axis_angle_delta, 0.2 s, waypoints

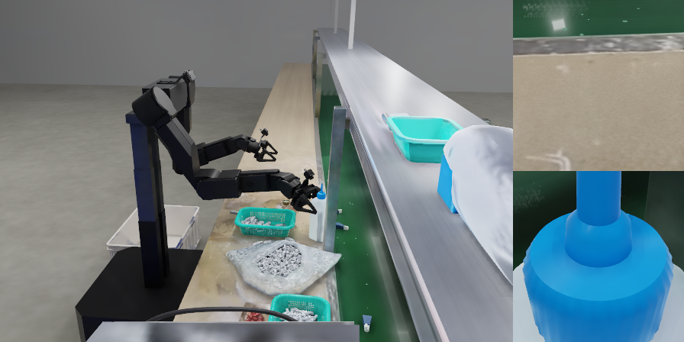R 634 -363 118, 73 -60 -32, -64 -77 0, 62. L 437 227 114, 92 -1 -38, -2 -100 -1, 99. Camera 554 -1829 788, -9 93 -34, 100 10 0

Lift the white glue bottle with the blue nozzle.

right position: 0.1 0.1 0.3; rotation: 0.44 -0.88 0.15 0.6; gripper: 2.1
left position: 0.0 0.1 0.2; gripper: 9.9
